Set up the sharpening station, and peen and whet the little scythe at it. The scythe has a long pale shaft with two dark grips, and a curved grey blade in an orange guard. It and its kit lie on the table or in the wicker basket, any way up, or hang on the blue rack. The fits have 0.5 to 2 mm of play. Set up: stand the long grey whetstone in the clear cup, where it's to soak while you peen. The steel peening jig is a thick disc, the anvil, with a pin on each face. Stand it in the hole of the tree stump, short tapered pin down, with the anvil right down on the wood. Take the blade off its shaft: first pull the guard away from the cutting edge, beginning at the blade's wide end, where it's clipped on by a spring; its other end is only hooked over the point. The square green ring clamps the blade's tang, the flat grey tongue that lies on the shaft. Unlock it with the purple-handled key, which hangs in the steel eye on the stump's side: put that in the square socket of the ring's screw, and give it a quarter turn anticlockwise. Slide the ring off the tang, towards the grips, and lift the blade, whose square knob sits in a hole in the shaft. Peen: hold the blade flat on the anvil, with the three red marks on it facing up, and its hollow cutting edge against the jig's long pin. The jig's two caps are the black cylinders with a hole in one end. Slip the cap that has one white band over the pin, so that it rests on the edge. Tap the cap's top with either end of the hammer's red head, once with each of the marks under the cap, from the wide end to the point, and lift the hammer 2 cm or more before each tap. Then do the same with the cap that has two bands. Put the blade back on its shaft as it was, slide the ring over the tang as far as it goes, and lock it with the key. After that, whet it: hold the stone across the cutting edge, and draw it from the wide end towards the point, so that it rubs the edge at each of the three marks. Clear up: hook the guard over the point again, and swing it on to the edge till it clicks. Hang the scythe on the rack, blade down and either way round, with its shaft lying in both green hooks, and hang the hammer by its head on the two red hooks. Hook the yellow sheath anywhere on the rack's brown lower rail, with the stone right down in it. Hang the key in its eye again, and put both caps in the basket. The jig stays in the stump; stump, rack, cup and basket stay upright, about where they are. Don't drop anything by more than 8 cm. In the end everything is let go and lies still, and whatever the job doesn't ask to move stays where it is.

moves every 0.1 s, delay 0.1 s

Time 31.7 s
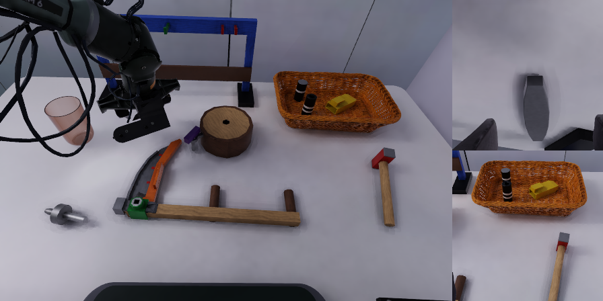C549 R569542284501552586600499500100 L452593362479587545412502453063

L502501501
L502501501
hold
hold
hold
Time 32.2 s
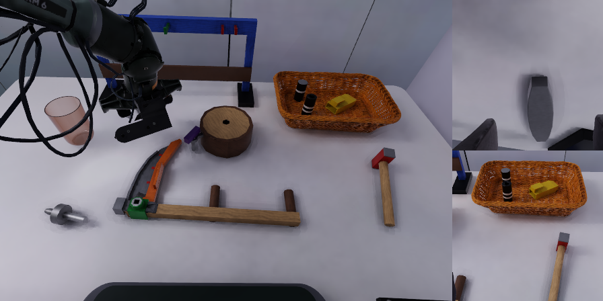C549 R569542284501552586600499500100 L453594363479587545411502454063

hold
L497509505500501500480
L496516509500501500480
L496519511501501499490
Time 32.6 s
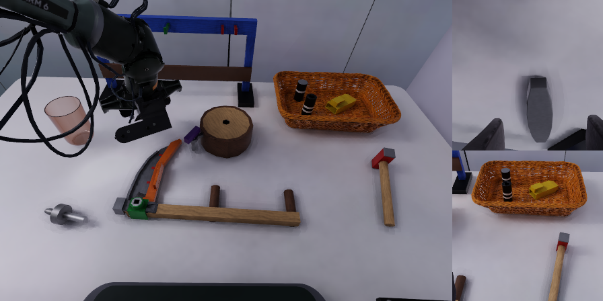C549 R569542284501552586600499500100 L453595363478587545411501454049

L496518512
L496514512
L496511511
L496508508
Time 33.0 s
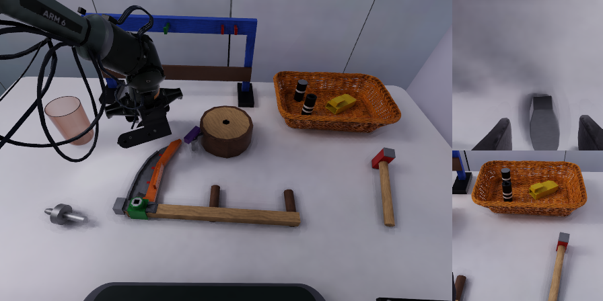C549 R569542284501552586600499500100 L452601366479587545410500456044

L497506507
L497506507
L497507507
L497508507
